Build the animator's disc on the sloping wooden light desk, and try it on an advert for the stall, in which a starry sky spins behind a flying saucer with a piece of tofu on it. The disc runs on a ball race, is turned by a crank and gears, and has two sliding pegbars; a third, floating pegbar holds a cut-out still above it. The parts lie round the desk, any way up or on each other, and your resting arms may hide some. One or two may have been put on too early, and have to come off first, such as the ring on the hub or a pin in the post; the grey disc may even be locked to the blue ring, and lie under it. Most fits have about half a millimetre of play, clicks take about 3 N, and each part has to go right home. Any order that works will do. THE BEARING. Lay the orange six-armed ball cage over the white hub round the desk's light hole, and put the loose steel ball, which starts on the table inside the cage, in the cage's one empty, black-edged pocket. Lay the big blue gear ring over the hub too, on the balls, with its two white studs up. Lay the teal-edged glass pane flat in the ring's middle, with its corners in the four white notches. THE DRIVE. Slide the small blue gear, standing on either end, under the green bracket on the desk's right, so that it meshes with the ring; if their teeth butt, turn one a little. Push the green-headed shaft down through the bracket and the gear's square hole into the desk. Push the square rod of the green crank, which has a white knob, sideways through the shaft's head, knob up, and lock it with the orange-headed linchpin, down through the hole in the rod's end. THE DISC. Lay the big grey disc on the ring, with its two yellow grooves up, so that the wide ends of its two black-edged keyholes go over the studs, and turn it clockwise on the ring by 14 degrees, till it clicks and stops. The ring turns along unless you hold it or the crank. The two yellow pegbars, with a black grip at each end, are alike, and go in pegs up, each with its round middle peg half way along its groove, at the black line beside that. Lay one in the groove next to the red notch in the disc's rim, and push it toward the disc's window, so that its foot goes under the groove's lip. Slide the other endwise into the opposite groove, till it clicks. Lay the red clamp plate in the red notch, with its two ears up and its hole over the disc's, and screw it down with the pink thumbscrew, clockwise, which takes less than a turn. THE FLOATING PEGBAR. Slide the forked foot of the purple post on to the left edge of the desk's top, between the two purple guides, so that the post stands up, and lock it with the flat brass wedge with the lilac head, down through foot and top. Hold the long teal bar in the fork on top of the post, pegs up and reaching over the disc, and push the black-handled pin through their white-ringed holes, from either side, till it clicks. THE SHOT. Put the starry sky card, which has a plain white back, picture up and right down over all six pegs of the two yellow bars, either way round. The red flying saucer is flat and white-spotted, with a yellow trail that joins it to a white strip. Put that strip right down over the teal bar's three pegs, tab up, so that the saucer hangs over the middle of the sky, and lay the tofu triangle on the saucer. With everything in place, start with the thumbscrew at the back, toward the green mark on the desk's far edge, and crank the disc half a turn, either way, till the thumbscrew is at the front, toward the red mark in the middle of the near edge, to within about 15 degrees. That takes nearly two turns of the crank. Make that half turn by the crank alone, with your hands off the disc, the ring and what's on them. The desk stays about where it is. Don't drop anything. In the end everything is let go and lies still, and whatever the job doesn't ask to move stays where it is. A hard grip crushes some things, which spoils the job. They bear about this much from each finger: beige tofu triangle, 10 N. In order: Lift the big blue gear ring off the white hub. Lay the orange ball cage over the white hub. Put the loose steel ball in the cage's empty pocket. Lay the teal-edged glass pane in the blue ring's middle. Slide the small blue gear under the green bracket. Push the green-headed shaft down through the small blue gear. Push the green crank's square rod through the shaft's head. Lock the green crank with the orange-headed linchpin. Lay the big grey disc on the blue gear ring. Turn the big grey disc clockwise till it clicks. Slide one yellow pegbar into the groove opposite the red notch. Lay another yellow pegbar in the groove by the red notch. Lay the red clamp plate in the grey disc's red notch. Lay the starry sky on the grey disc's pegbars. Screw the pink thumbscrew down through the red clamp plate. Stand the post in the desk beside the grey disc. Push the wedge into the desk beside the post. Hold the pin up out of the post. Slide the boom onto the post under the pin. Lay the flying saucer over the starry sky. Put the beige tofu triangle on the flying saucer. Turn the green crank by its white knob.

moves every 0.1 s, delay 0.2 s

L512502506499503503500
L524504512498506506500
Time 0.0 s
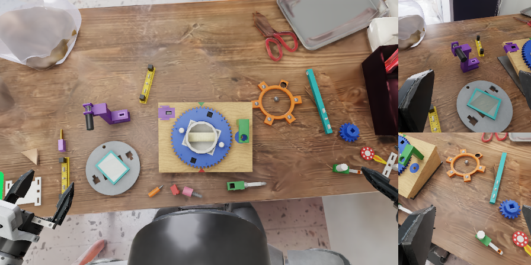C576 R591637271458558570588506547080e582620206 L433635262528527592596497472080e455642198

L534505516497510510500
L537506518497512513500e495496496
L526504513498509510500e494494495
L527503513498511511460
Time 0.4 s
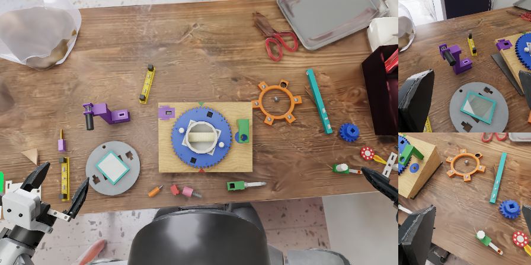C576 R591637271458558570588506547080e582620206 L443637267534533588593505463080e455642198

L531502515498513512460
L535504516497515515460
L533506516496515516470
L533506516496515516483
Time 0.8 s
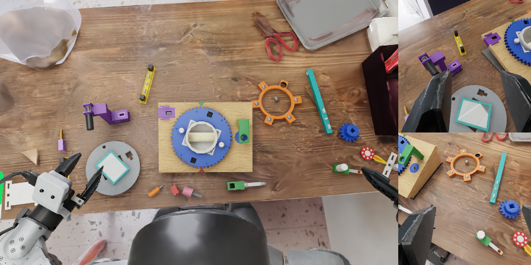C576 R591637271458558570588506547080e582620206 L453638272541542581584517448033e449638198

L532506516496514515495e449455513
L537506514495515512500
L535504515497514511500
L532505514496513512500
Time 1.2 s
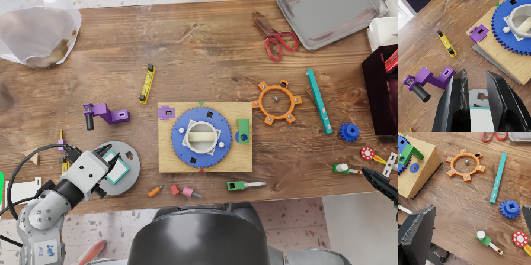C576 R591637271458558570588506547080e582620206 L464640278545556570567531432017e435628206

L530508513495513513500
L528511512493513514500
L525515511492512515500
L524517510491512515500
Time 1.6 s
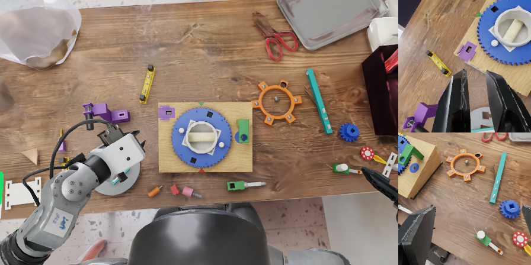C576 R591637271458558570588506547080e582620206 L477639284548564560546540421017e428618225

L523519509490512516500e518487556
L522518511491512517500
L520516515493511518500
L520514517495511518500
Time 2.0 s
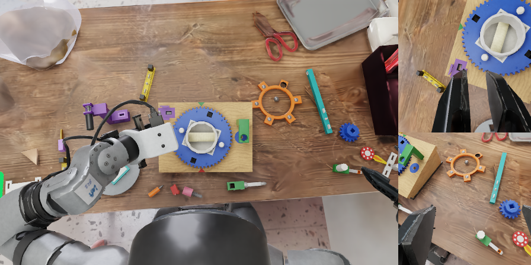C576 R591637271458558570588506547080e582620206 L488643288546577545522539410017e433612246

L520510520497511518500
L520508521498512517500
L522507523499512516500
L523507524499512515500
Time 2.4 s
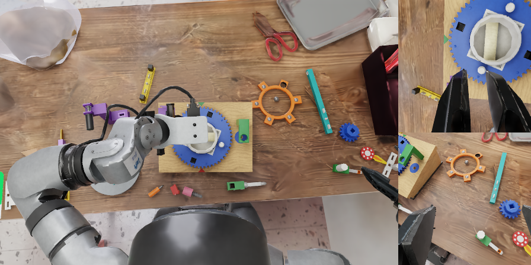C576 R591637271458558570588506547080e582620206 L498648291535589530498533406017e444607261

L524505525500513515500
L520504525501511513500
L516502524502509510500
L509498520503505506500
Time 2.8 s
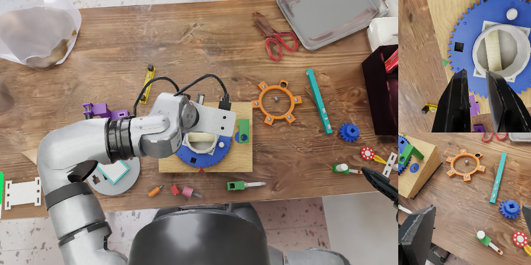C576 R591637271458558570588506547080e582620206 L507653296523596519475524406017e457602268

L509496518504504504500
L509496517505503503500
L510496517505503502500
L506495516505502501500
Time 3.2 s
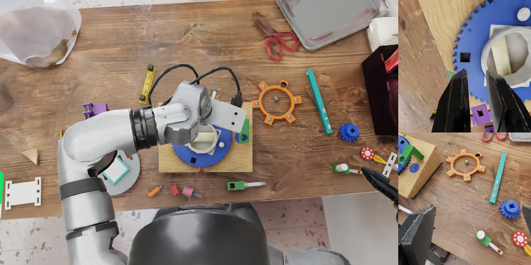C576 R591637271458558570588506547080e582620206 L509657299517597515468520408017e464602270

L505494514505501500500
L504494512505500499500
L504494511505500499500
L504494512505500499500
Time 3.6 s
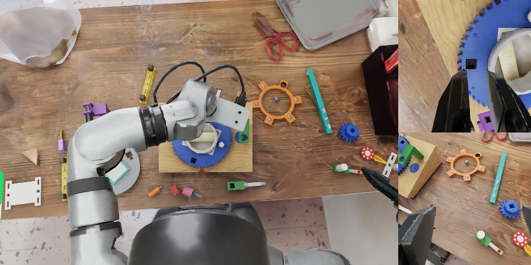C576 R591637271458558570588506547080e582620206 L510659300515598515466519408017e466603271

L505494512505501499500
L505494512505500499500
L505491512505500499500
L504489511505500499500
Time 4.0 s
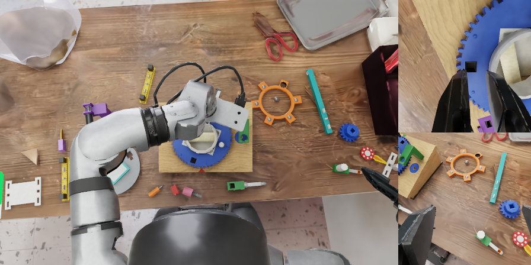C576 R591637271458558570588506547080e582620206 L510662301515598515466519408017e467604271

L504488510505500499500
L504488510505500499500
L504488510505500499500
L504488510505500499500
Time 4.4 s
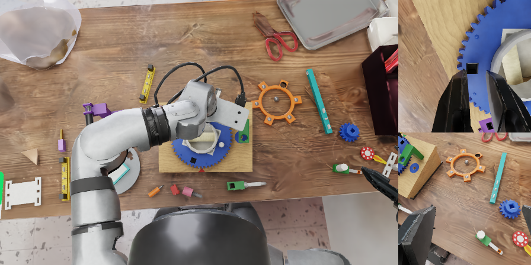C576 R591637271458558570588506547080e582620206 L510662301515598515466519408017e467604271

L504490508504500498500
L503493505503500499500
L502496503
L501498502
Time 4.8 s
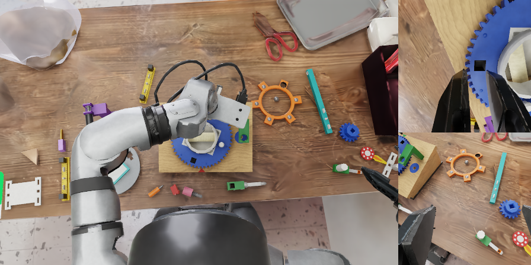C576 R591637271458558570588506547080e582620206 L511660303516597518466523409017e467603271

hold
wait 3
L500505501
L500509502
L500511502
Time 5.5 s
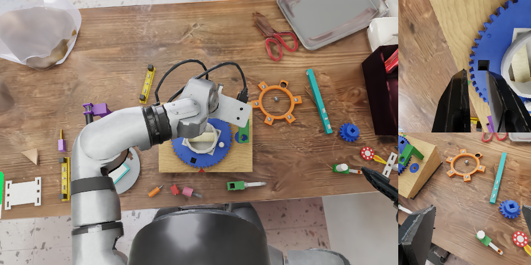C576 R591637271458558570588506547080e582620206 L511659304516597520466524409017e468604271

L499511502500501500500
L499509501
L498509500
L498508500
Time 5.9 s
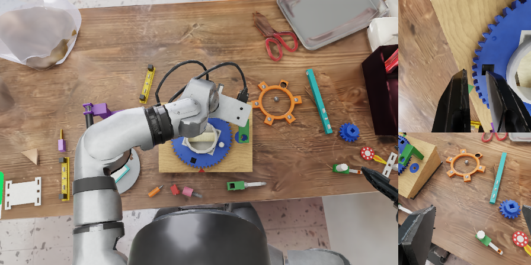C576 R591637271458558570588506547080e582620206 L512662305517597520466525409017e468605271

L498509500
L498509500
L498508500
L499506499
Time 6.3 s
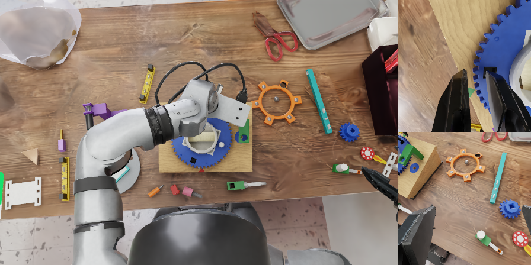C576 R591637271458558570588506547080e582620206 L512664306517596520466525410017e468606271

L499505499
L499505499
L499505499
L499505499
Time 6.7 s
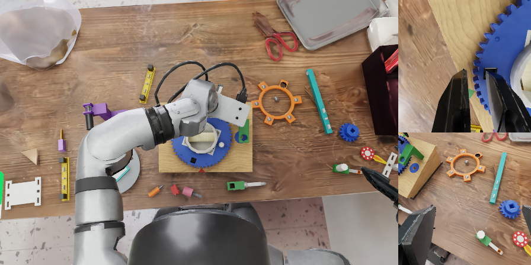C576 R591637271458558570588506547080e582620206 L512664306517597520465524409017e469606271

L499505499
L499505499
L499505499
L499502498
L499499496
L499499496
L498500497
L498501499
L498502499
L499503499
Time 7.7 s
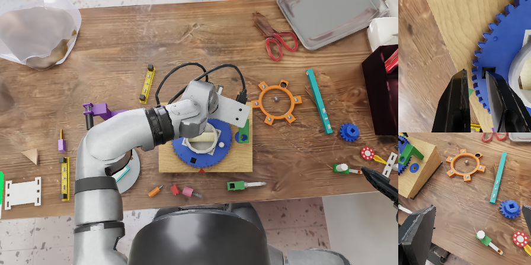C576 R591637271458558570588506547080e582620206 L511664305516597521465525410017e468606271

L499504499
L499505499
L499506499
L499506499
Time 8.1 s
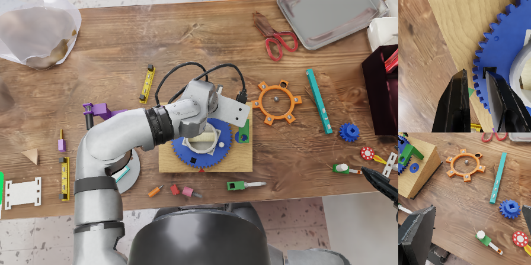C576 R591637271458558570588506547080e582620206 L511664306517596521465525410017e468606271

L498506499
L498506499
L498506499
L498506499
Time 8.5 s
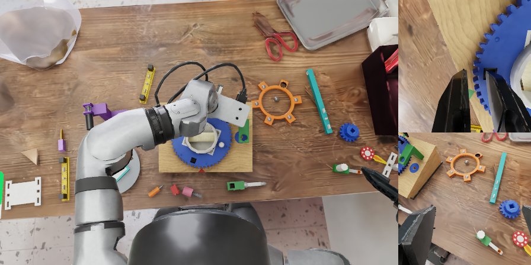C576 R591637271458558570588506547080e582620206 L512664306517597520465525410017e469606271

L498506499
L498506499
L498506499
L498506499
L498506499
L498502497
L498497496
L497498496
L498499497
L499501497
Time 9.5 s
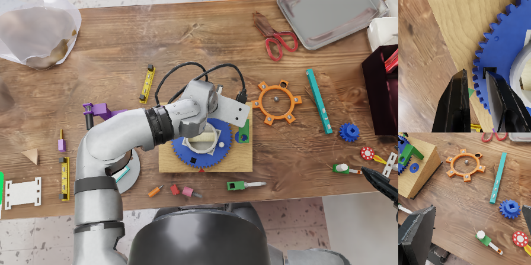C576 R591637271458558570588506547080e582620206 L511663306516596521465526410017e468606271

L499501498
L500501498
L500501498
L500501498
L500501498
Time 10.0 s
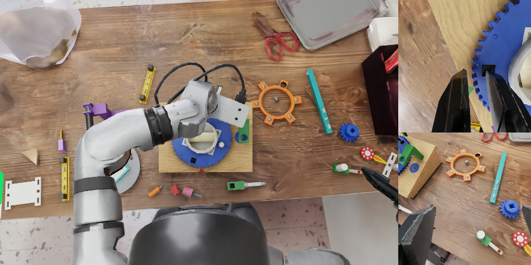C576 R591637271458558570588506547080e582620206 L511663305516597521465525410017e468606271

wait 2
L499502499
L499503499
L499503500
L499504500
L499504500
L500504500
L500504501
L500504501
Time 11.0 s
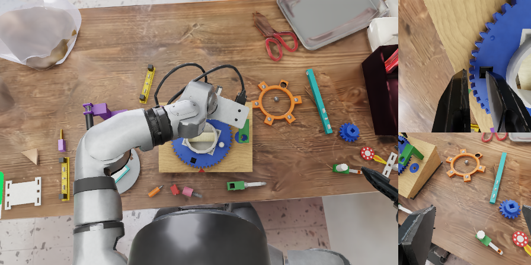C576 R591637271458558570588506547080e582620206 L511664305516597520465524410017e468606271

L500504501
L500504501
L500503502
L499503501
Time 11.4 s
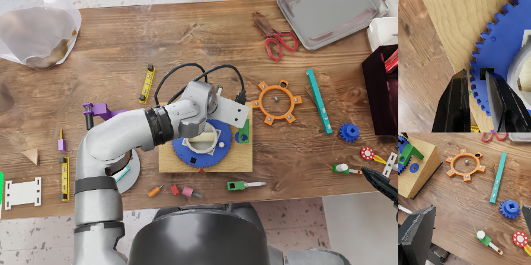C576 R591637271458558570588506547080e582620206 L511665305516597520465524409017e468607271

L499502501
hold
hold
hold
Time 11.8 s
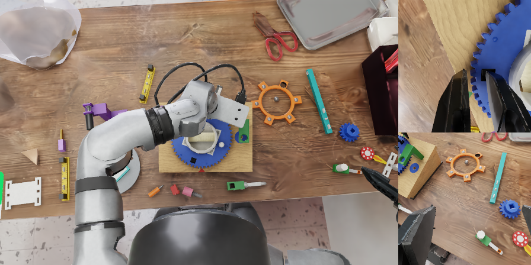C576 R591637271458558570588506547080e582620206 L511665305516597519465524409017e468607271

hold
hold
hold
hold
L500500500500500500483
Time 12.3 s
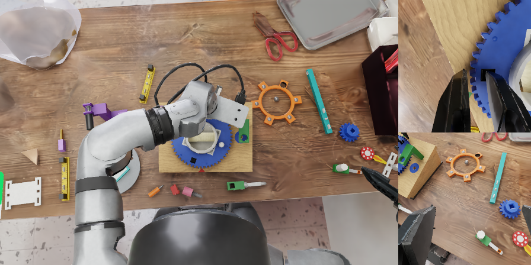C576 R591637271458558570588506547080e582620206 L511665305516597520465524409017e468607271

L500500500500500500483
L500500500500500500489
L500500500500500500489
L500500500500500500489
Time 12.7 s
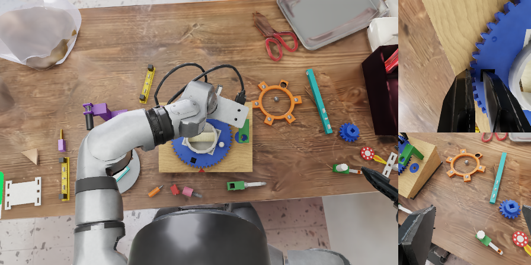C576 R591637271458558570588506547080e582620206 L511665305516597520465524409012e468607271

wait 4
L500498500
L500496500
L500494499
L499494499
L500492499
L500492499
L499491499
L499490499
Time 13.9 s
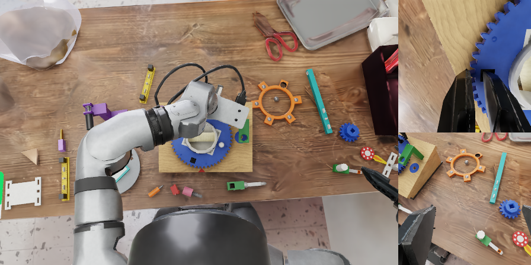C576 R591637271458558570588506547080e582620206 L511664305516597520464525410012e468606271

L499490499
L499490499
L500490499
L499490499
